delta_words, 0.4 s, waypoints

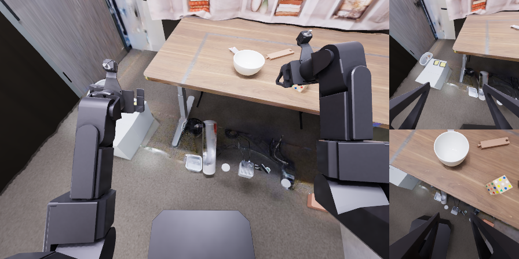R 303 364 414, -9 84 53, 98 0 18, 60. L -231 374 370, -5 54 84, 99 13 -2, 99. Base. Camera 518, -1 85 52, 100 1 0

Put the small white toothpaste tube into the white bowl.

R right 0 open 1 L right 0 tipaway 0 B518493511
